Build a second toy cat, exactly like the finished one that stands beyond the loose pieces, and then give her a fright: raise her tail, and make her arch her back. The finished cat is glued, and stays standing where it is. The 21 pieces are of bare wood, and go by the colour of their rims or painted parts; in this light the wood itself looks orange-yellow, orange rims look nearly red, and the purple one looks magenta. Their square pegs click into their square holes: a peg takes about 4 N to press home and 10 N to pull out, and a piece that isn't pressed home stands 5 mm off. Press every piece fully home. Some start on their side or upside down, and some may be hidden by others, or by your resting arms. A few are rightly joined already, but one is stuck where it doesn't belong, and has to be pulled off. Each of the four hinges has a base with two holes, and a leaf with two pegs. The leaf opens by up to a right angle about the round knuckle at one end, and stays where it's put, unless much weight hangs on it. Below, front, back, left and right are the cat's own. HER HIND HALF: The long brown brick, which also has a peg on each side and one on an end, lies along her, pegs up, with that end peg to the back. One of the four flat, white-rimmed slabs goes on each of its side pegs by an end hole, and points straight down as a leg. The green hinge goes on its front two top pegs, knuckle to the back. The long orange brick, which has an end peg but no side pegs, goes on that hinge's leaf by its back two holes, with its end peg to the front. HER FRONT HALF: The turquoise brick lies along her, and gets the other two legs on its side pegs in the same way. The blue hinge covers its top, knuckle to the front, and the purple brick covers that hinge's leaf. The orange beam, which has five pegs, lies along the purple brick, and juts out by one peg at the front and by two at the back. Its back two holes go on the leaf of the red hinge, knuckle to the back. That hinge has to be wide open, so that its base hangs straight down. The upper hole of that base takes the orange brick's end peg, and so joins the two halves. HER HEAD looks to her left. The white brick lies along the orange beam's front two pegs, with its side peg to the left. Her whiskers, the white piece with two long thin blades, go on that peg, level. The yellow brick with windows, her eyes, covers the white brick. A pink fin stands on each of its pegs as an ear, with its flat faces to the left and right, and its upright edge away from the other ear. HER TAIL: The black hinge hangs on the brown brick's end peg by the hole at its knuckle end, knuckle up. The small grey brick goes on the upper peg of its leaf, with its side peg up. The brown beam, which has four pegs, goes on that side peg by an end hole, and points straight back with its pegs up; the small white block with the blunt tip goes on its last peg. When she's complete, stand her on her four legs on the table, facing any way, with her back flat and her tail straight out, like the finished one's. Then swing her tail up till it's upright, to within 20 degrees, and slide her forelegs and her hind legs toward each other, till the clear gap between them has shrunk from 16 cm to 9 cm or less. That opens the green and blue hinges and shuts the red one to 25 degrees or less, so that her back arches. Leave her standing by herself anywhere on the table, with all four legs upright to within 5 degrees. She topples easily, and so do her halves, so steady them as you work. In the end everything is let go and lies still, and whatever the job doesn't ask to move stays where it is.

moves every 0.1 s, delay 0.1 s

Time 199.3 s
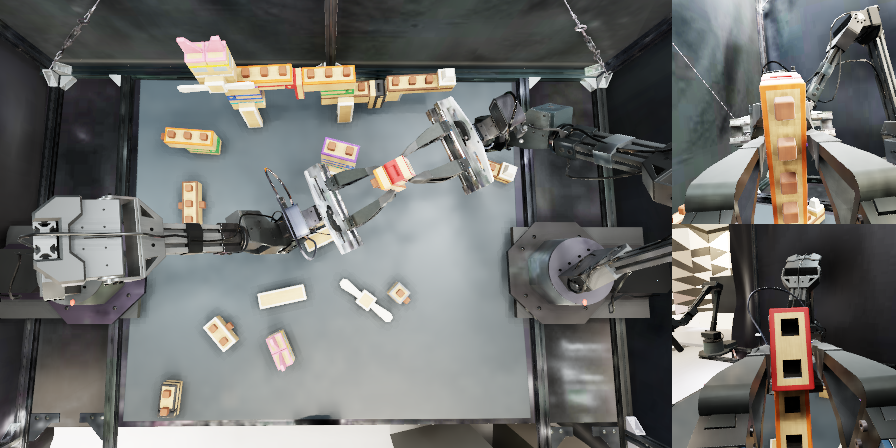C583 R524650288414467462459501591030 L523660280577448537545503411031

R500500500500500500470
R501499500503500494490
R502498501506500487490
R502497501508500483490
R502497502508501482490
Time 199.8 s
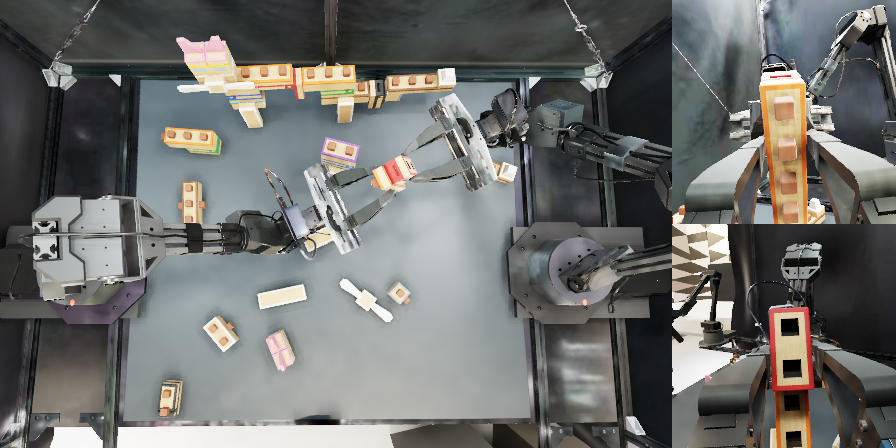C583 R525650288411476460459501591030 L523660280577448537545502411031

R502497501509501481490
R502497502509501481490
R502497501509500481490
R502497501509500482490
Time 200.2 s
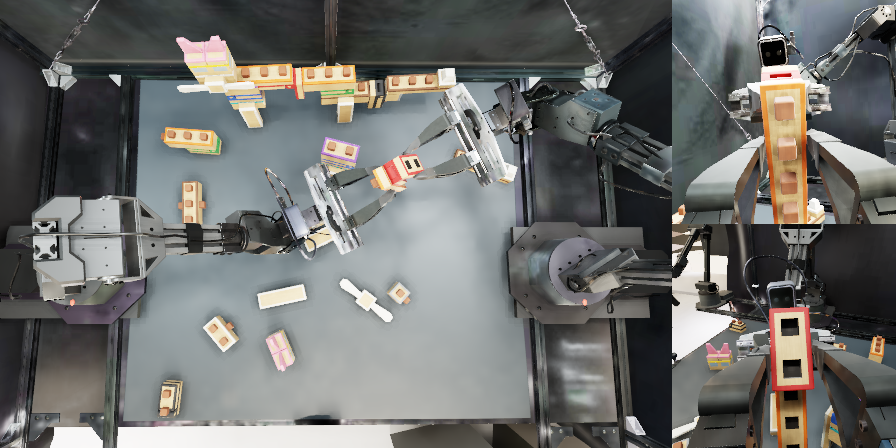C583 R525649288408501460460501592031 L523660280577448537545502411031

R501497501509500482490
R501496501509501482490
R501496500509501482490
R501496501509501482490
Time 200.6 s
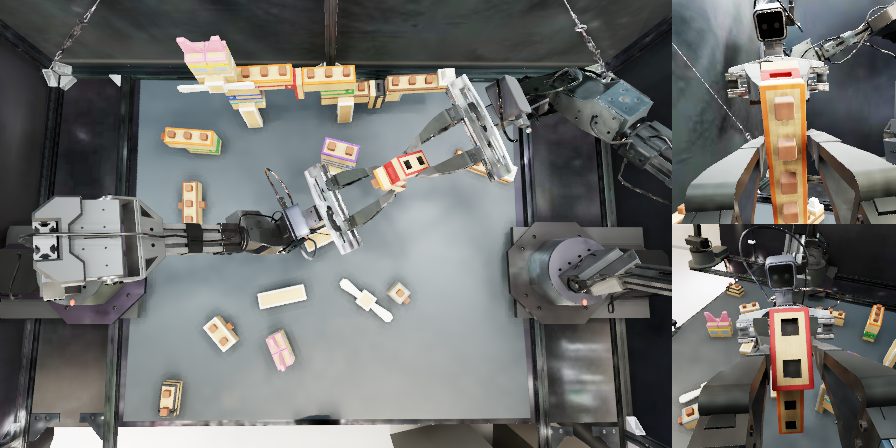C583 R525649288411525461460500592031 L523660280577448537545502411031

R500496501509501481490
R500496502509501481490
R499496501509501482490
R499496502509501482490
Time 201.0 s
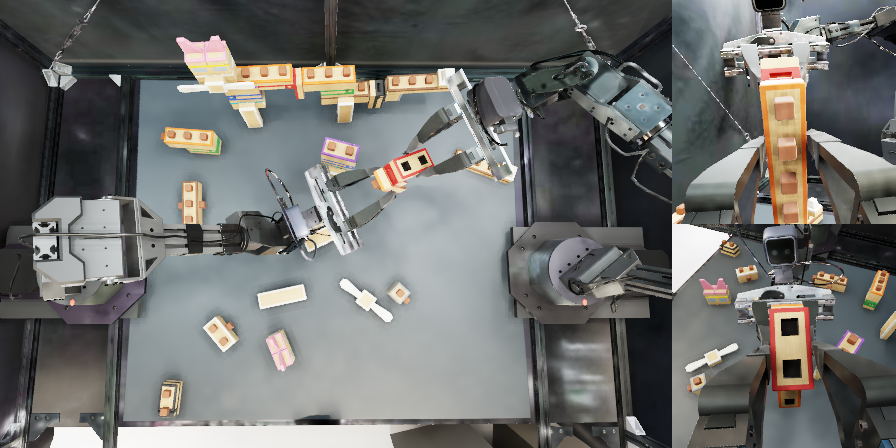C583 R525648288420548465460500592031 L523660280577448537545502411031

R499497502509501482490
R499496502509501482490
R499497502509500482490
R498498502509500481490
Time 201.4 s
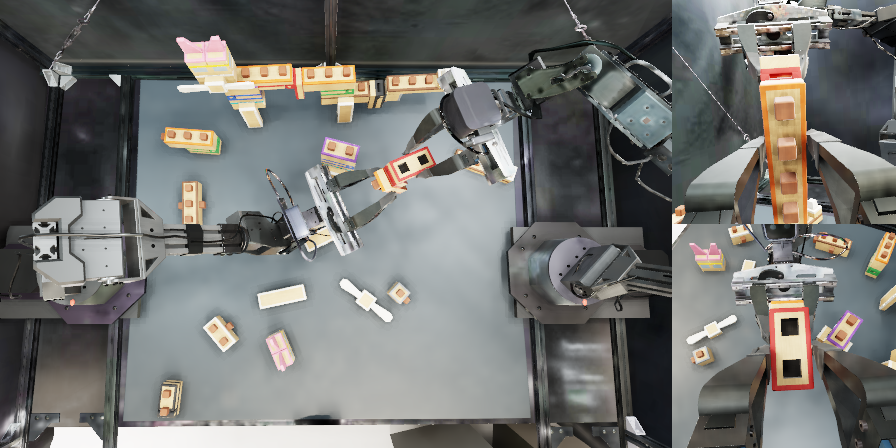C583 R525647287432568472461499592031 L523660279577448537544502410031

R498498502509500481490 L499501502
R498498503510501481490
R498498503510501482490
R498498502509500482490
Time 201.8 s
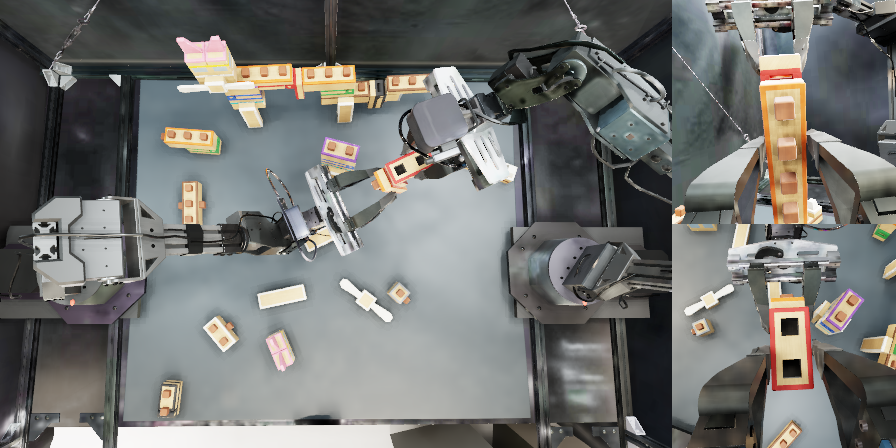C583 R525646287449584480461498592031 L523659279577448537544503410031

R497498503509500481490 L499501502
R497499503509501481490 L499501502
R498500503506501488490
R500501503503500494490
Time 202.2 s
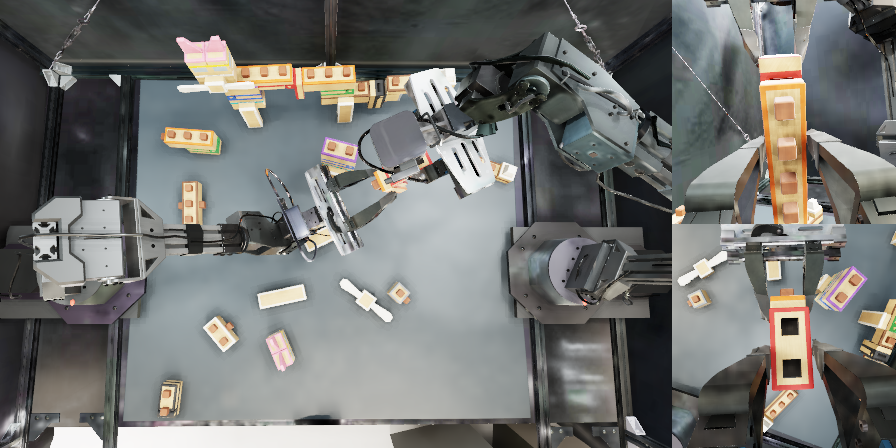C583 R525646287468594489460497592031 L523659279577448537545503410031

R500501504501500500490
R501502504499500503490
R501503504499501503490
R502501502
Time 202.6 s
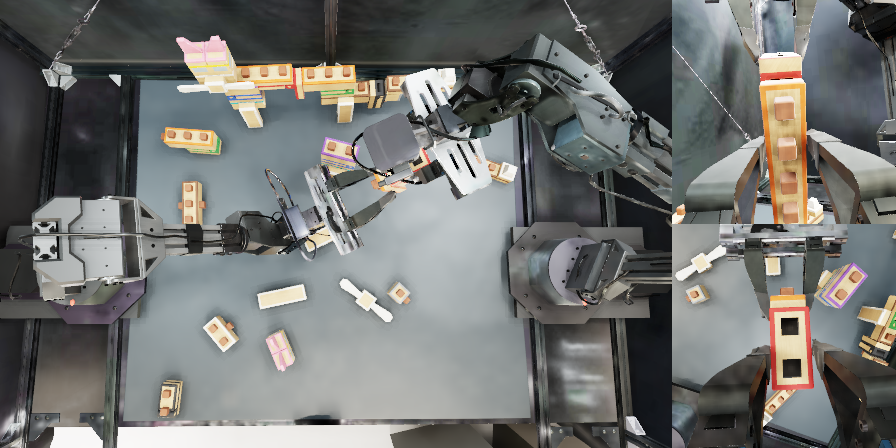C583 R525646287470595489460497592031 L523660280577448537545503411031

R501500502
R501501502
R501501502
R501500502
R501501502
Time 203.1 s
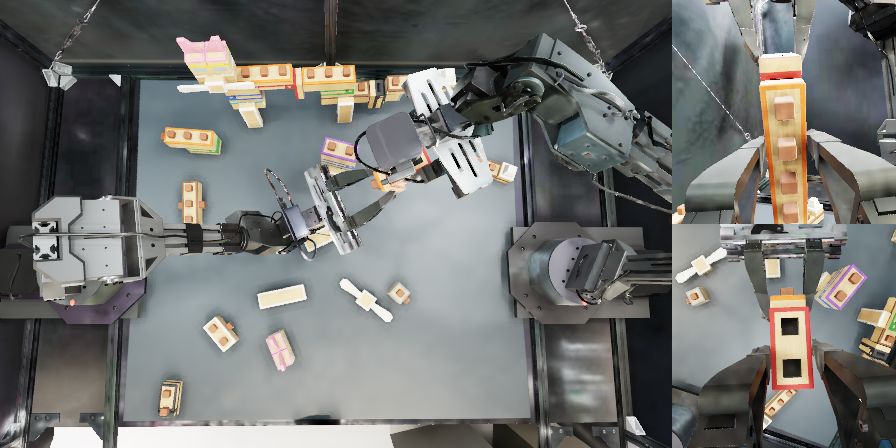C583 R525646287468594489460497592031 L523660280577448537545503411031

hold
R501500502
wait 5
R501500501500500500519
R500500501500500500519
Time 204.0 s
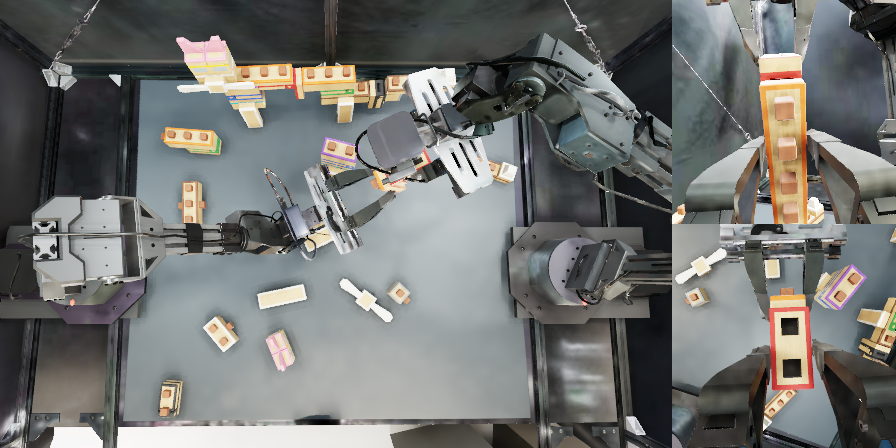C583 R525646287468594489460497592031 L523660280577448537545503411031

R501500500500500500516
R499500498 L502500496
R498499497 L502500494
R498499498 L501500495
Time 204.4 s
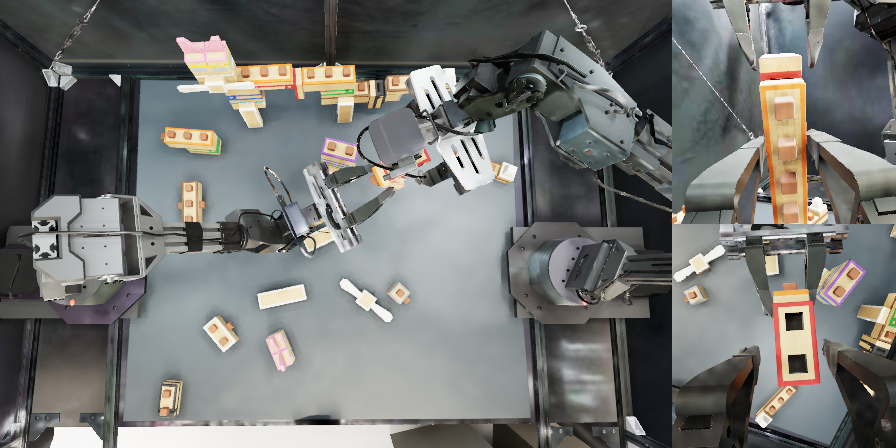C583 R526646288469594489461497592048 L523660281577448538546502411031

R498499498 L501500496
R500494499 L501500497
R503488499 L501500496
R503485500 L501500498
R505483501501500502500
R506481502501501503500
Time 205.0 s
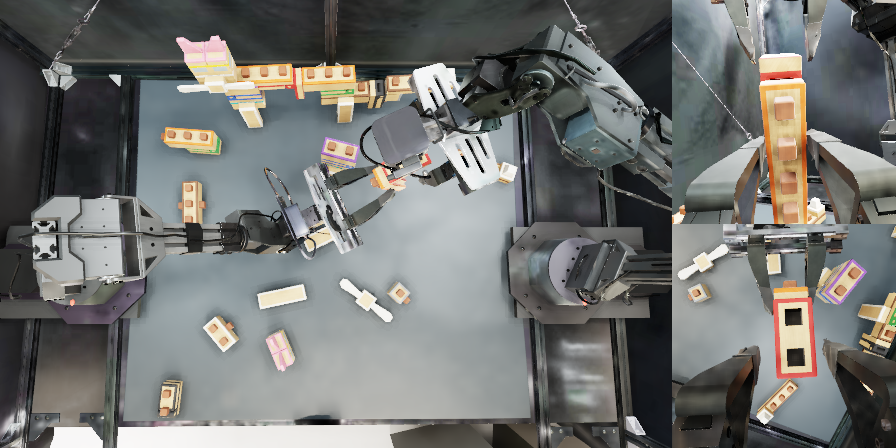C583 R527644288469594489461498592048 L523660280577448537545503411031

R507481502501501503500
R506485503
R506486502502501502500
R507484501502501503500
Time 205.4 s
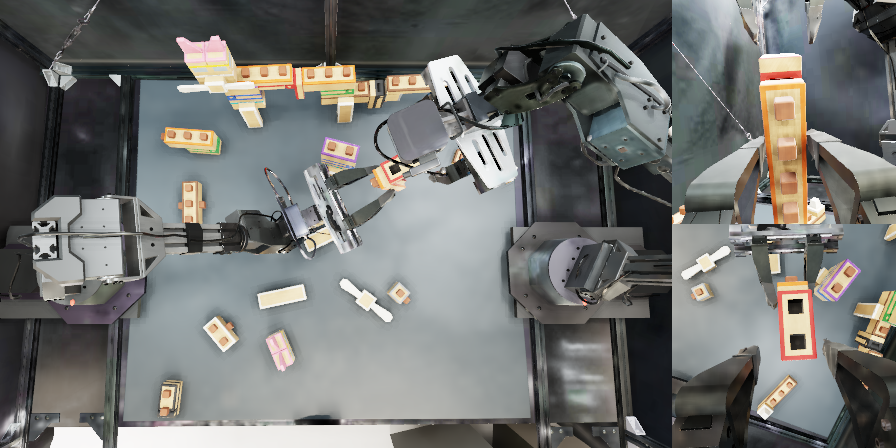C583 R529639287467594490461496592048 L523660280577448537545503411031

R509483501502501503500
R508485501502501503500
R509486501502502503500
R510487501502502504500
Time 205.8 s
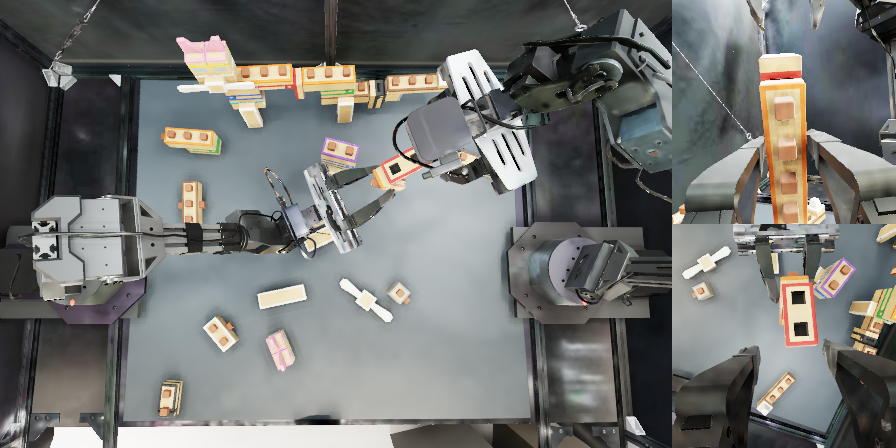C583 R531634287464593492461493592048 L523660280577448537545503411031

R510486501502502504500
R506493501
R503499501
R501502502
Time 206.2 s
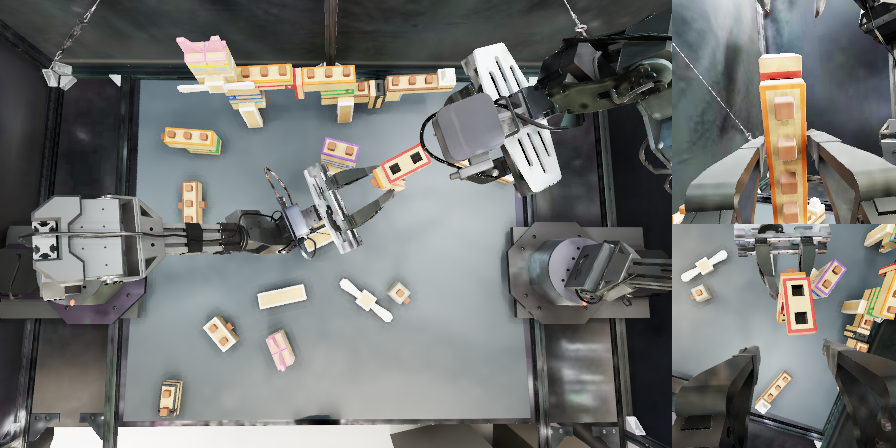C583 R534630287460591495463489592048 L523660280577448537545503411031

R500502502
R500503502
R500503502
R500503502
R499502501
R499501501
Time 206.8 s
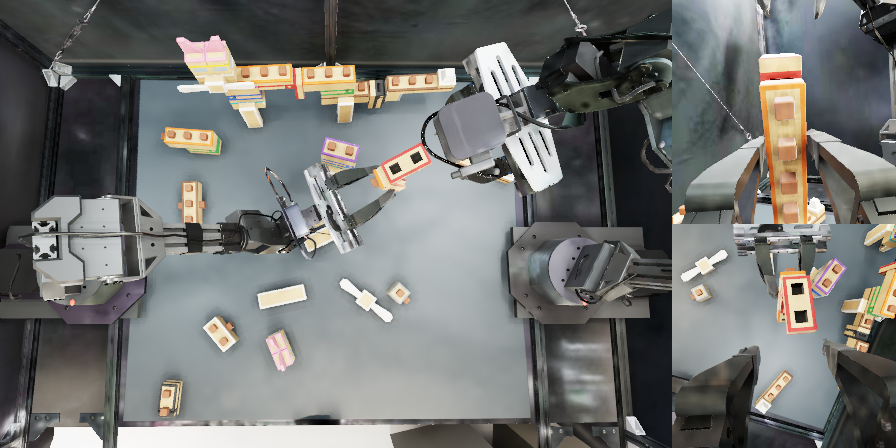C583 R534630287460591495463489592048 L523660280577448537545503411031

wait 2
L503501497498503503490
L506502493495507505490
L506502491493510507490
L505505489492511509490
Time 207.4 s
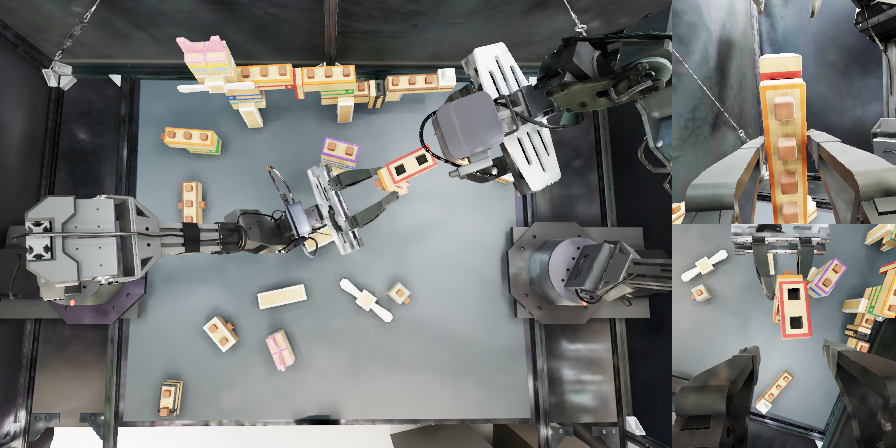C583 R534630287460592494463490592048 L525659279580452535540500408031

L504508488491511511490
L503510488491511512490
L501512487490511513490
L499513487490511514490
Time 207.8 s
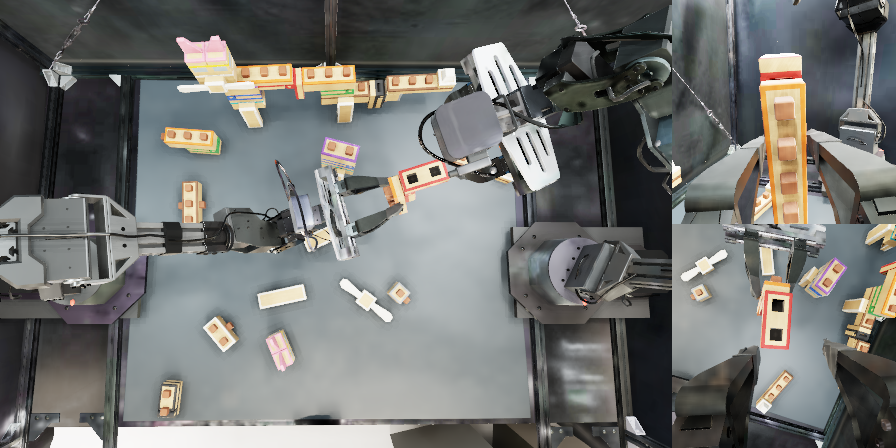C583 R534630287460592494463490592048 L526659274589465528527493404031

L496516486489511516490
L493518487489510517490
L489520487489509519490
L486522489490508519490
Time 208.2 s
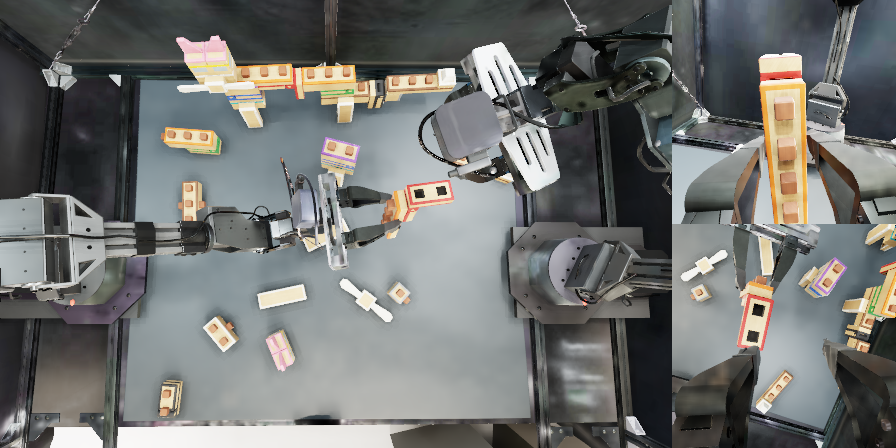C583 R534630287460592494463490592048 L525662268597484518515482403031

L482524492490506520490
L479525493490505521490
L474527495491502522490
L470528497492501522490
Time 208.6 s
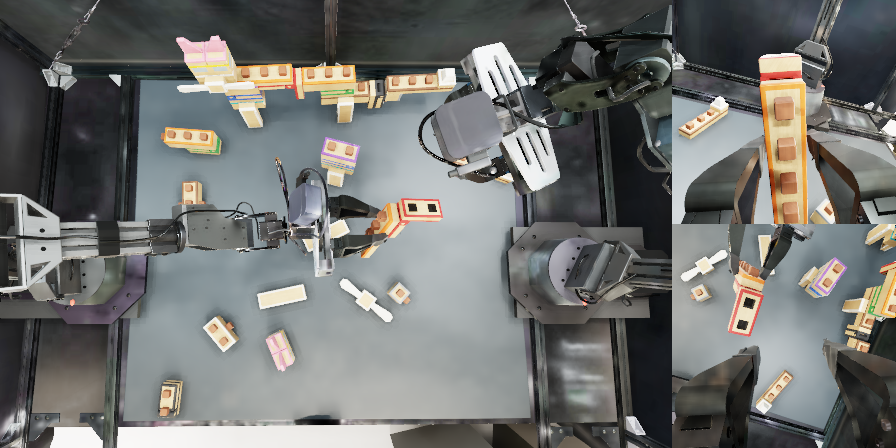C583 R534630287460592494463490592048 L520666264599509509512472405031

L466529500492499522490
L463530503492497523490
L460530507494495523490
L458529509495494522490
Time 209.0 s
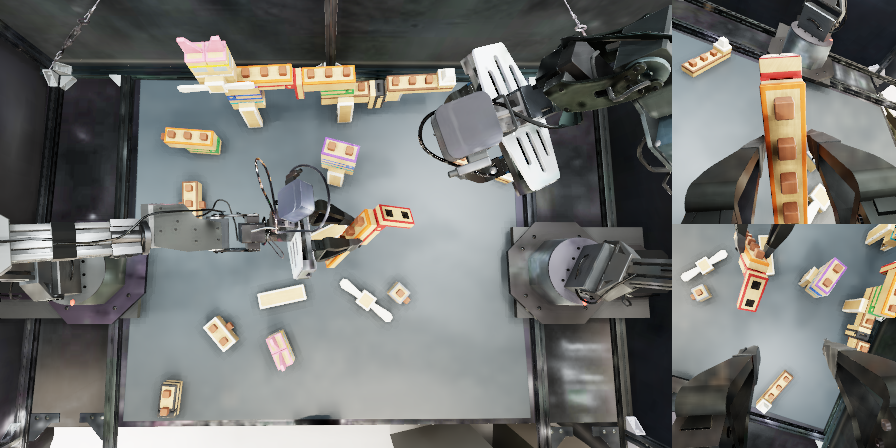C583 R534630287460592494463490592048 L510672262594534508520465408031

L469522509497495516490
L469522511498494515490
L464523512498492516490
L467521511498492514490
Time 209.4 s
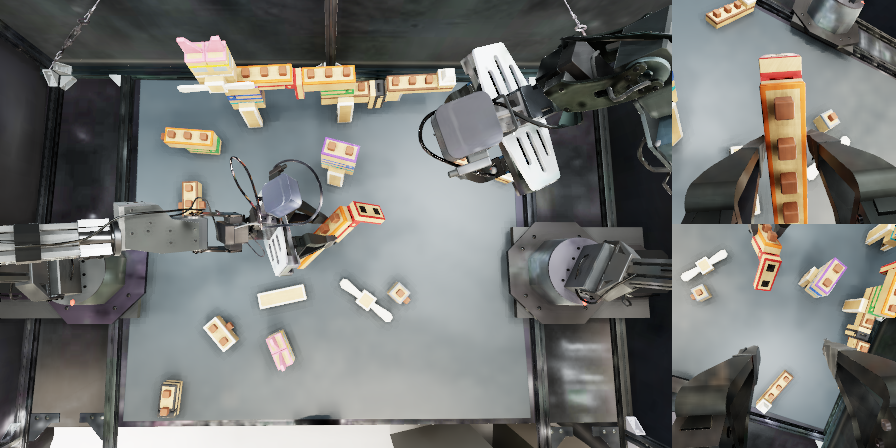C583 R534630287460592494463490592048 L499676264585551511532466412031

L465521513498491514490
L462521515498489515490
L465520515499490514490
L464519517502490514490
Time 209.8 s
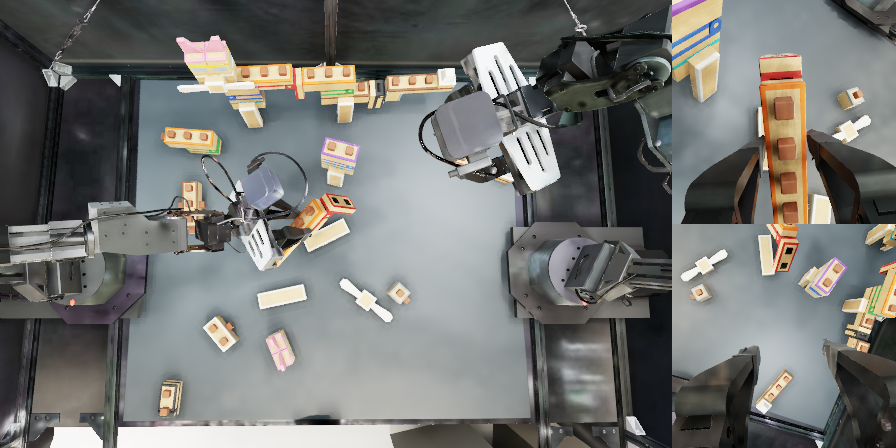C583 R534630287460592494463490592048 L490679267577562517545467417031

L460520519502489515490
L463518517501490514490
L463519519501488514490
L461519521501486514490
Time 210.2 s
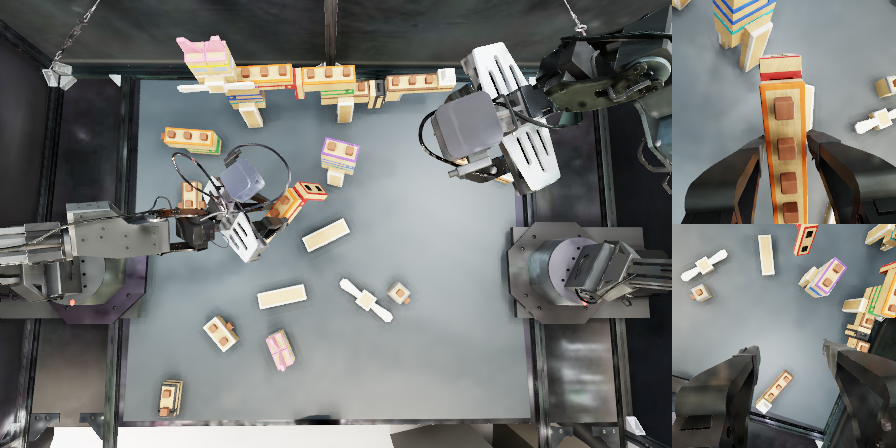C583 R534630287460592494463490592048 L478682272564572527560476423031

L466518519502488512490
L467518521502488512490
L466521523502487514490
L468524525502486515490
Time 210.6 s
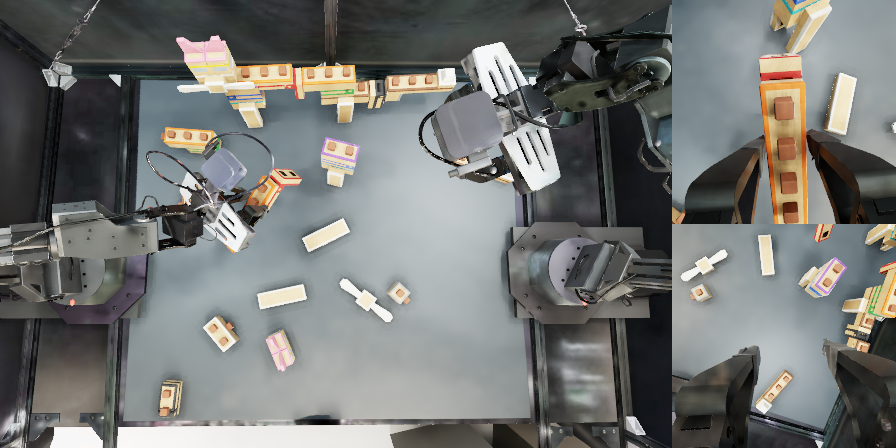C583 R534630287460592494463490592048 L470684277553577536571483432031

L473526524502487514490
L482523517501491511490
L488523514501494510490
L491524513501495509490
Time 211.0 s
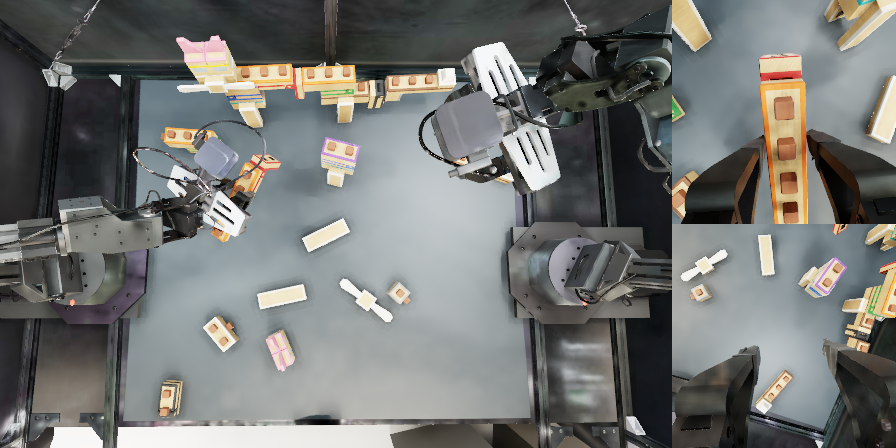C583 R534630287460592494463490592048 L463688284538581544582493443031

L493524513500495509490
L495517510500496507490
L496515509500497506490
L497515508500498505490
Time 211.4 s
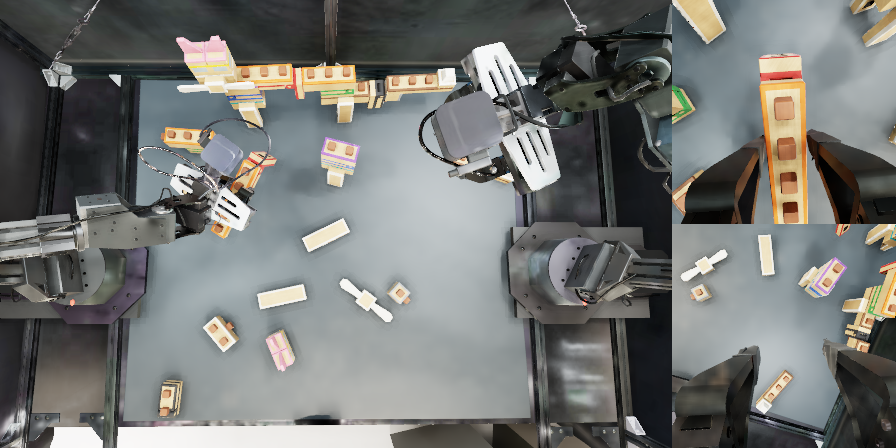C583 R534630287460592494463490592048 L462694287530584546585499447031

L497516508500498505490
L497516508500497505490
L498516507500497505490
L497516507500498505490
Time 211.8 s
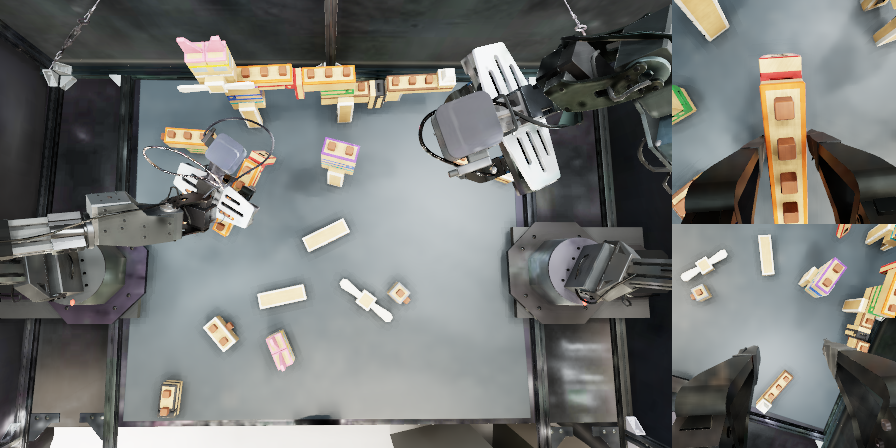C583 R534630287460592494463490592048 L462696289527584546586501448031

L497513507500498504490
L497510506500499503490
L497508505500499503490
L497508504500499503490
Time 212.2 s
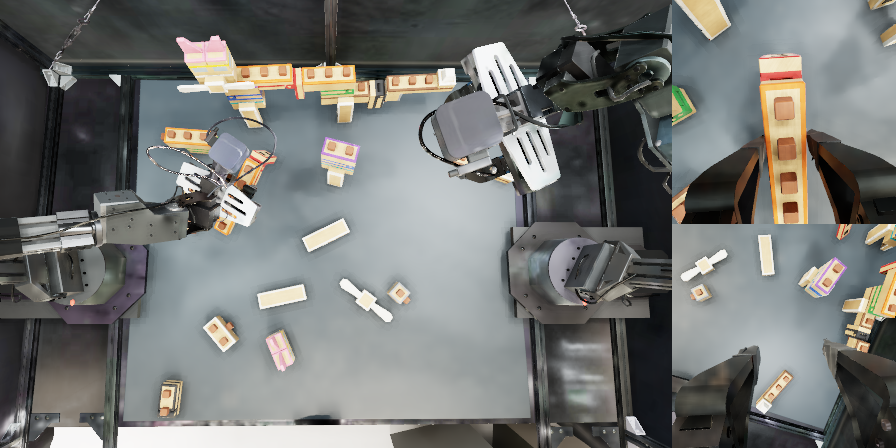C583 R534630287460592494463490592048 L462698289526585546586501449031

L496509504500499503490
L496509504500499504490
L497506502
L498503501
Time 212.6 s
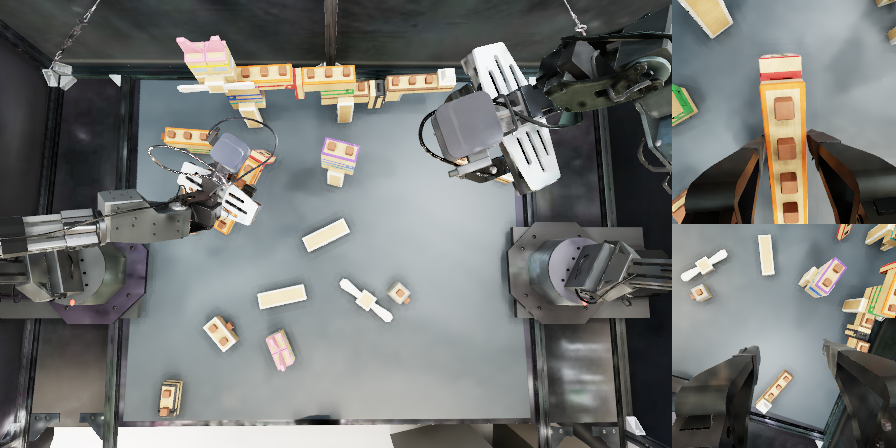C583 R534630287460592494463490592048 L462700290524585547586503449031

hold
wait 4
L501502500
L501505500501500499490
L500507500
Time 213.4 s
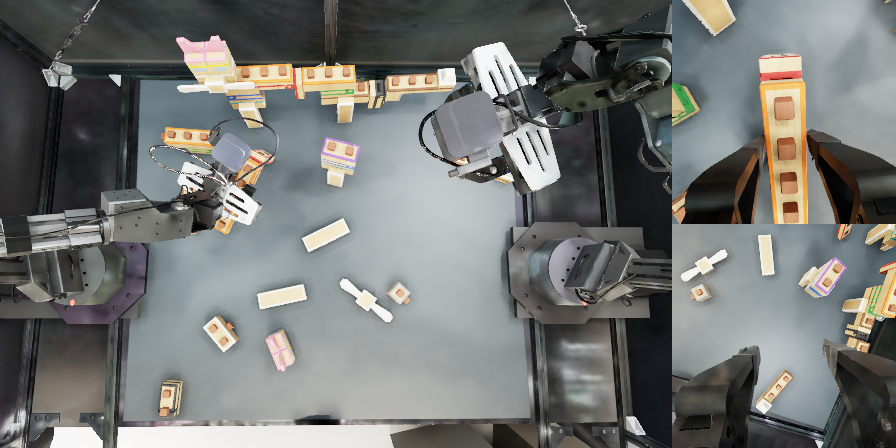C583 R534630287460592494463490592048 L461701290523585547586504450031

L499509499
L497509498
L495509497
L495509497
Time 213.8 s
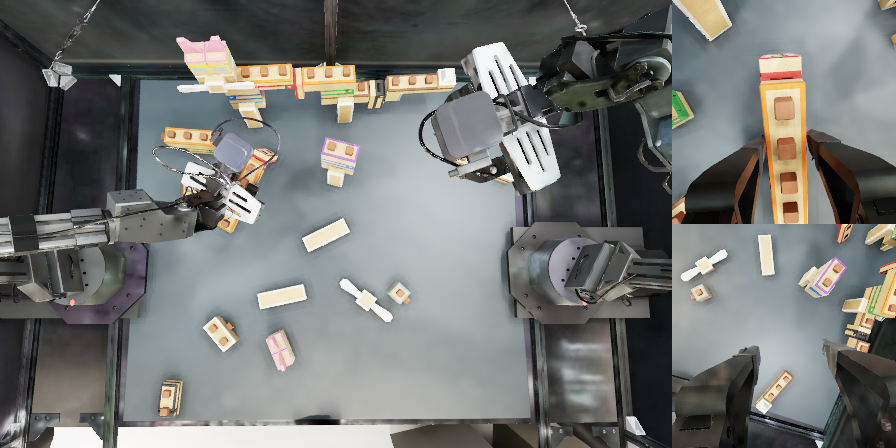C583 R534630287460592494463490592048 L463702291525584548587503450031

L494508497
L494507497
L494506497
L494505497
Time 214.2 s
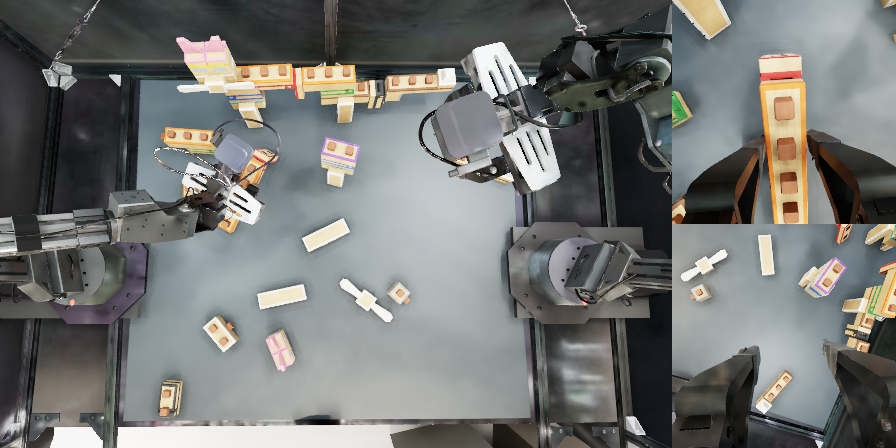C583 R534630287460592494463490592048 L463703291525584548586503450031

L495505497
L495505497
L496504498
L497502499
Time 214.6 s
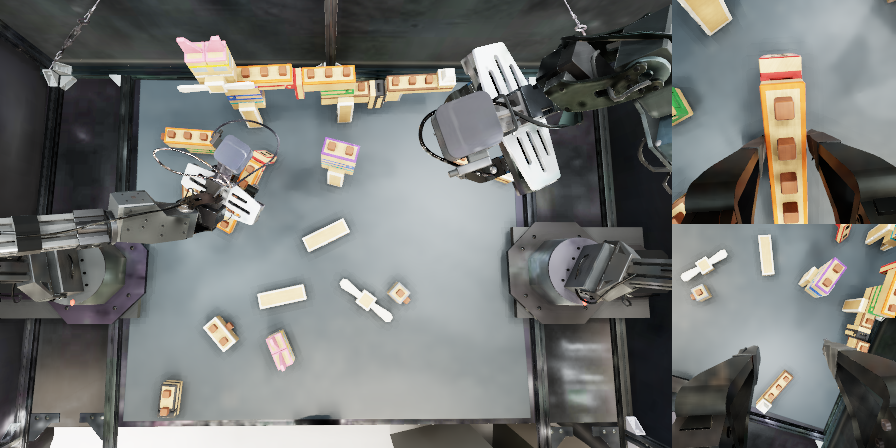C583 R534630287460592494463490592048 L462703291524585548586504450031

L498502499
L499502499
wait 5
L499501499500500500519
L499500500500500499519
L500500500500500499516
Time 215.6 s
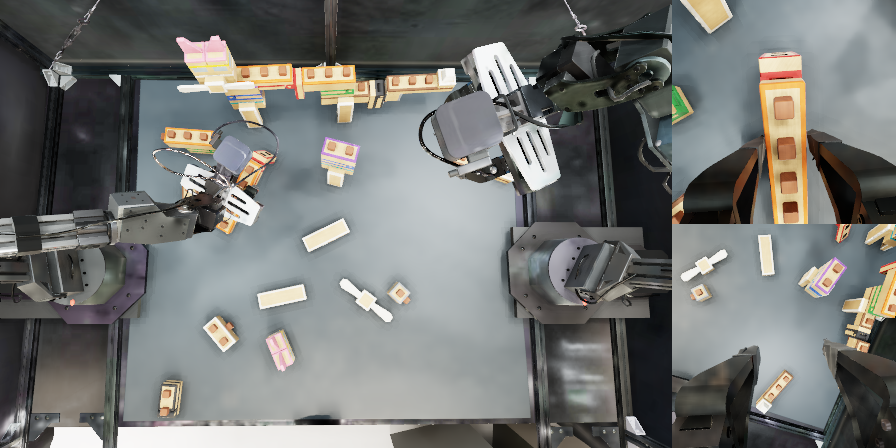C583 R534630287460592494463490592048 L461704290524585547586504450039

L502497501
L502497501
L502497501
L502498501
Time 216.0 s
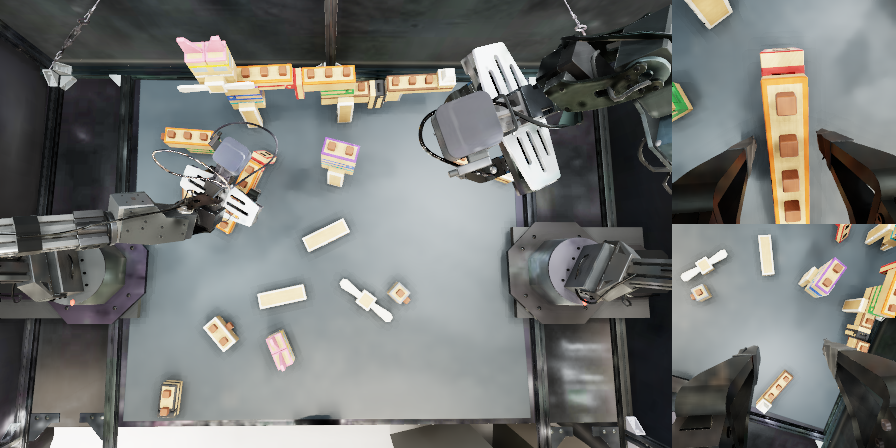C583 R534630287460592494463490592048 L461705290524585547586504450048

L499490497
L496482494500499499500
L493476494500497499500
L491475494499496499500
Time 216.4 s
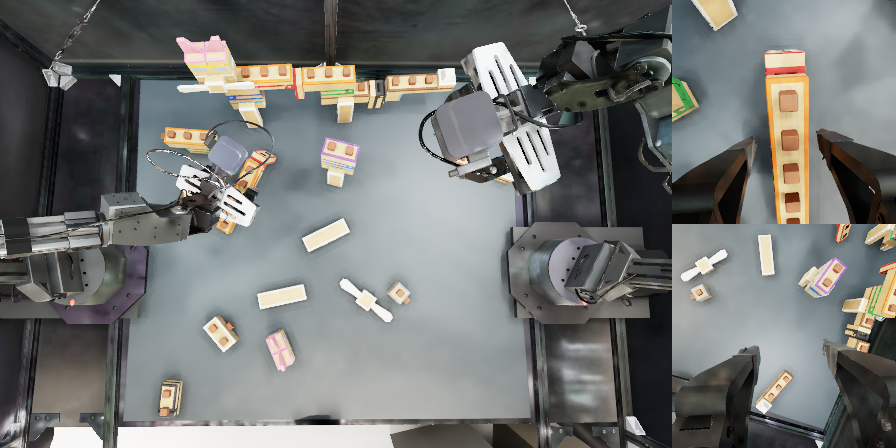C583 R534630287460592494463490592048 L460701290524585548587503451048

L489476499497492498500
L488476503495489496500
L484481507493486497500
L480487510492484498500
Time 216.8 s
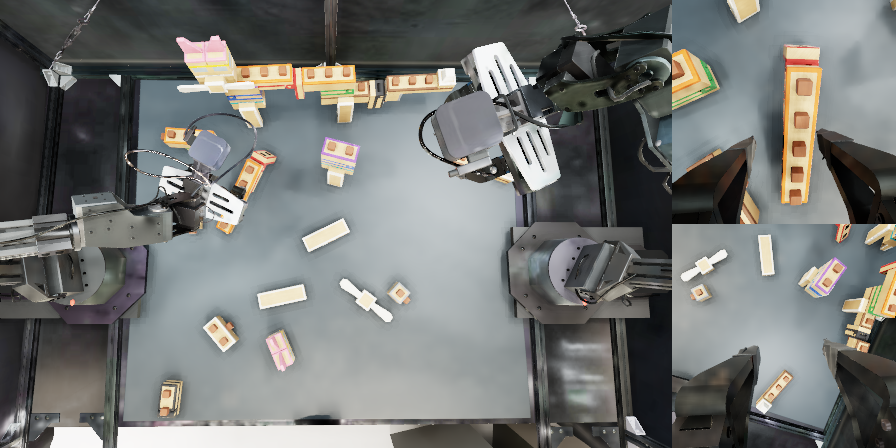C583 R534630287460592494463490592048 L455694289520586546592500460048

L476495508490484500500
L473502505489484502500
L472508500487484504500
L471511497487485504500
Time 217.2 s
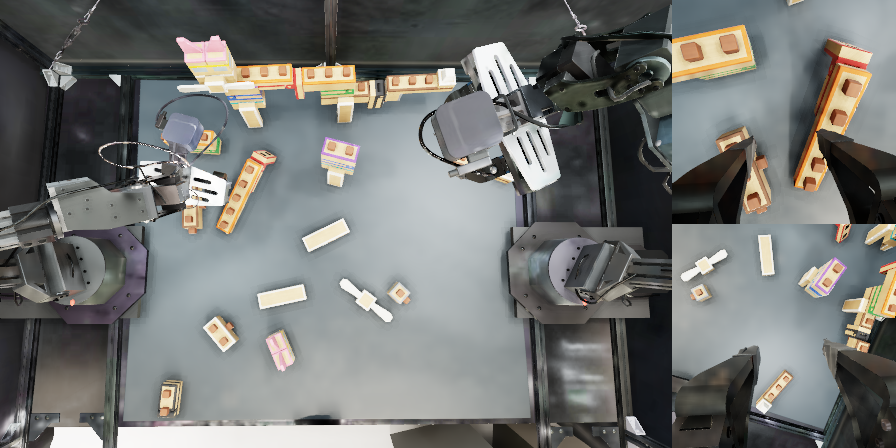C583 R534630287460592494463490592048 L447693292512591540597498476048

L481507497491490503500
L483508495491492503500
L483510493491492503500
L484510494492493502500
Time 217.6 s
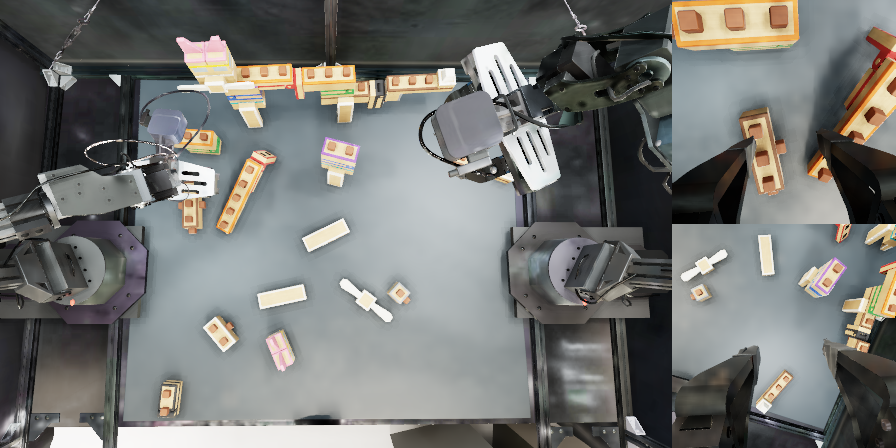C583 R534630287460592494463490592048 L439696291502596528600500492048

L487510495493494502500
L489510496494495502500
L490511496495496502500
L493509497496497502500
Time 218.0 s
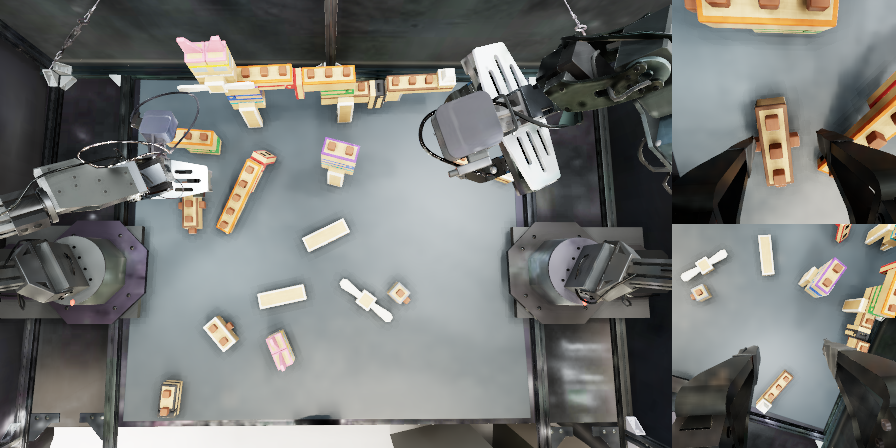C583 R534630287460592494463490592048 L435698290499598521600501500048

L495509499497498501500
L496510499
L496511500
L496511499498499501500
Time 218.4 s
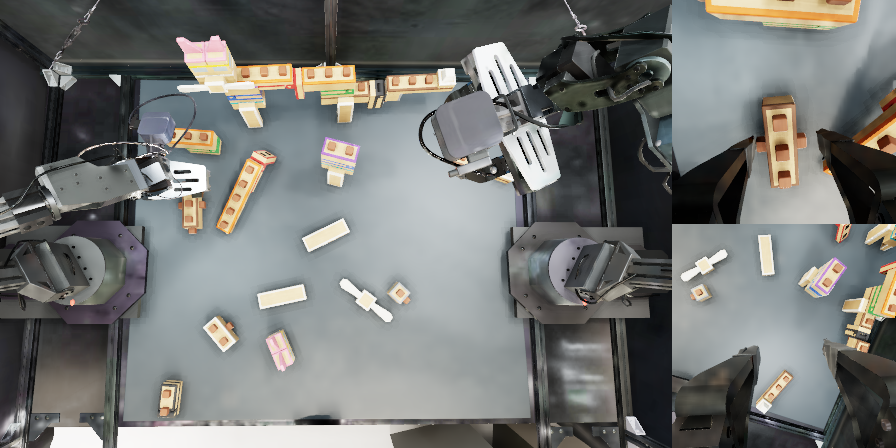C583 R534630287460592494463490592048 L434701290498598519600501502048

L497509500
L497506500
L498504500
L497504499
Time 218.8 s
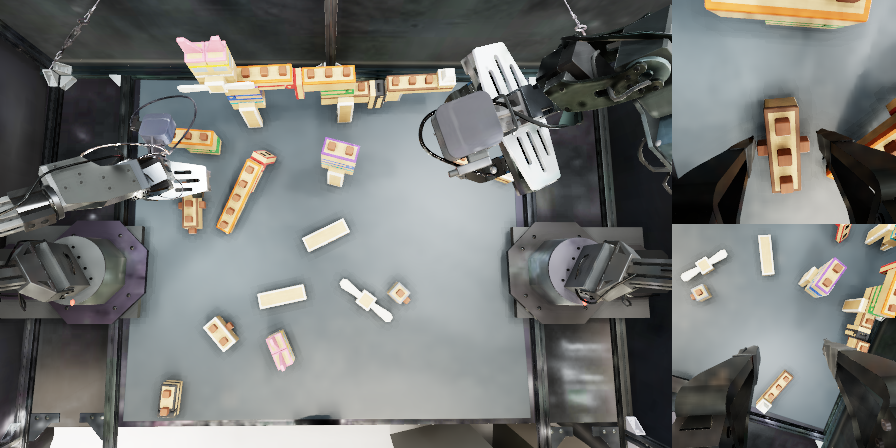C583 R534630287460592494463490592048 L433702290498598518600501503048

L498504499
L498503499
L498502500
hold
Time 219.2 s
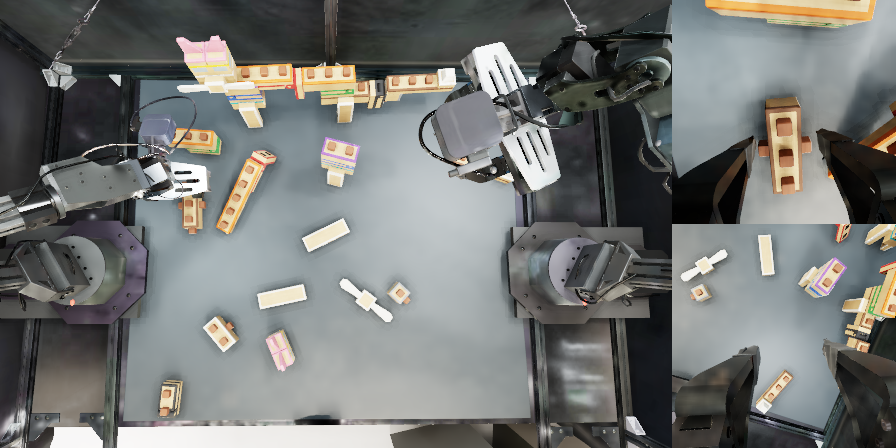C583 R534630287460592494463490592048 L433703290498598517600502503048

hold
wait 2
L500504501
L501508501
L501510502
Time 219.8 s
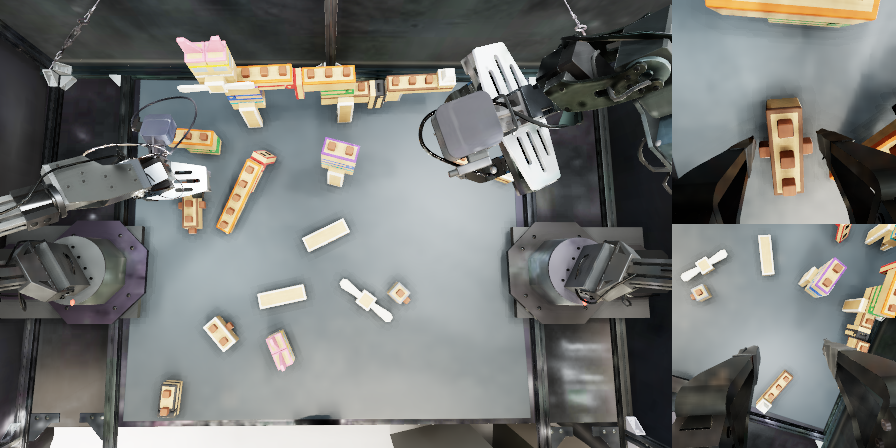C583 R534630287460592494463490592048 L433704290497599517600502503048

L501511503500499500500
L500511503
L500510502
L500509502
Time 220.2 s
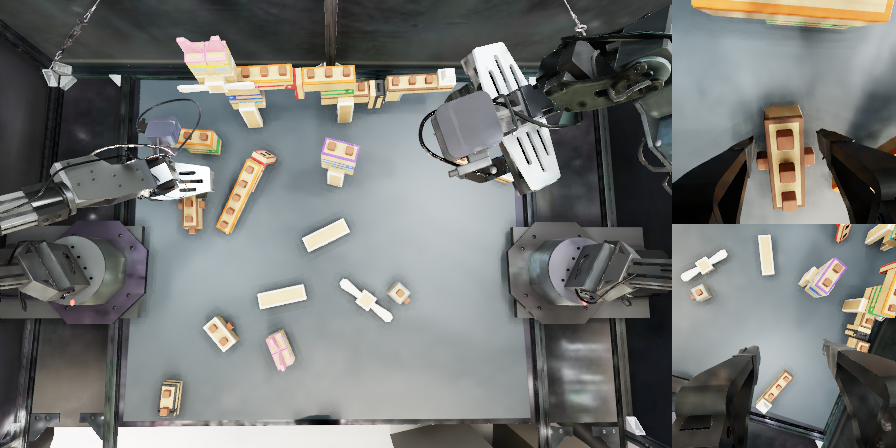C583 R534630287460592494463490592048 L433707291497599517600502503048

L500506501
L499506502
L499507502
L500508502
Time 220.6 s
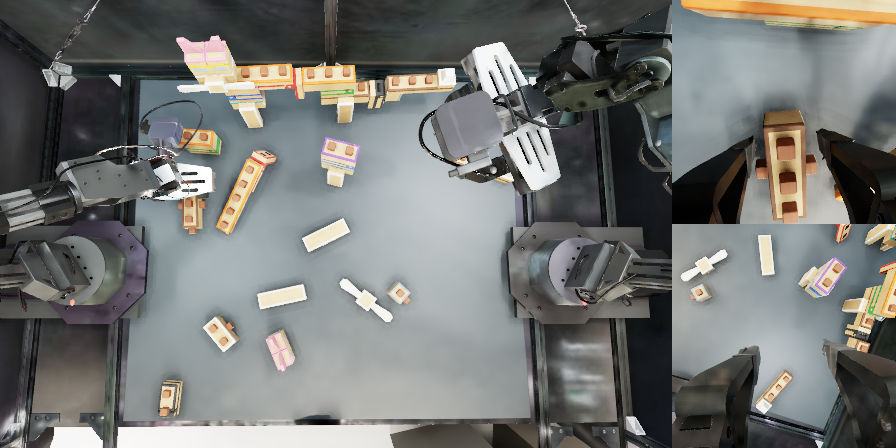C583 R534630287460592494463490592048 L433710291497599517600502503048

L500505501
L500502501
hold
hold
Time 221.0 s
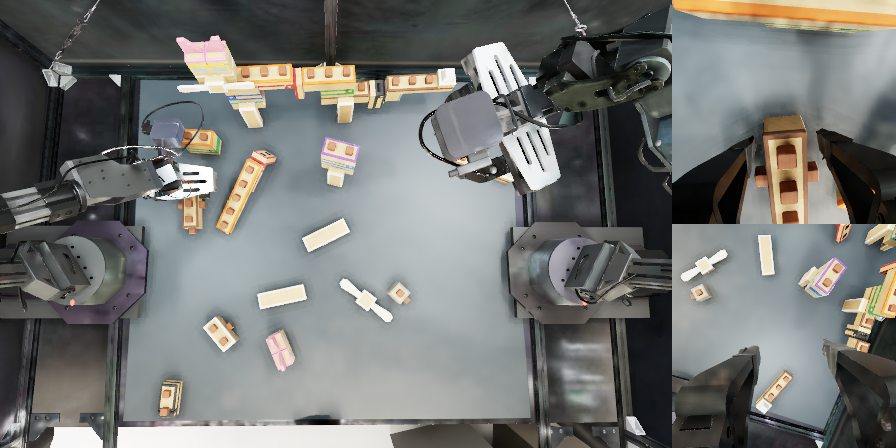C583 R534630287460592494463490592048 L433712292497599517600502503048

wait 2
L500500500500500500460
L500500500500500500460
L500500500500500500465
L500500500500500500469
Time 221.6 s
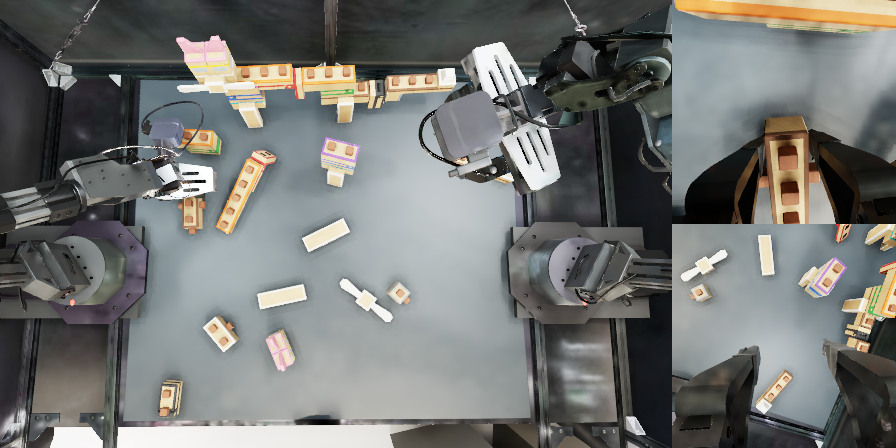C583 R534630287460592494463490592048 L433712292497599517600502503031

L500500500500500500469
L500500500500500500469
L505491498500499499490
L510482497
L519473495501498497490
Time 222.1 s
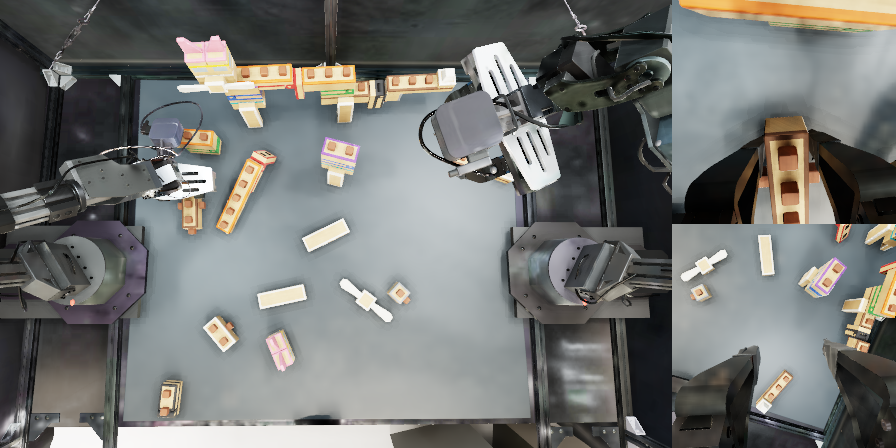C583 R534630287460592494463490592048 L433711291496599516600503505031

L526469493502497495490
L531467489502496494490
L534465487501496493490
L538464482501496492490
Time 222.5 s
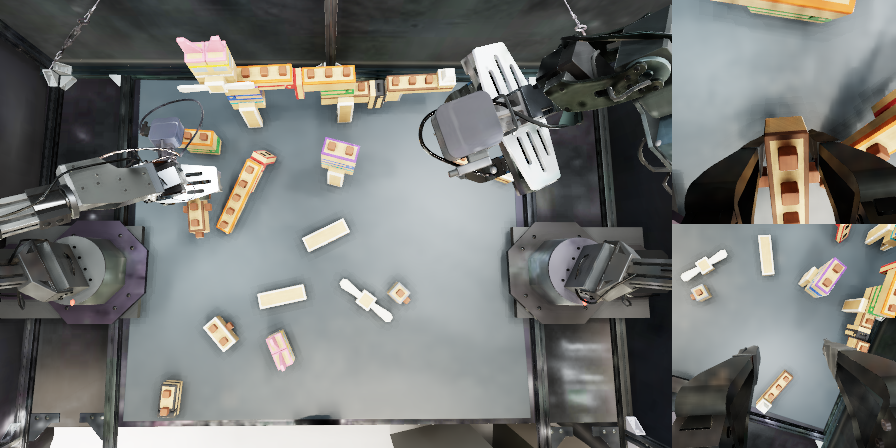C583 R534630287460592494463490592048 L439702288498599517599500510031

L541463478501496492490
L543463472500495492490
L544464470499495492490
L540469470498495493490
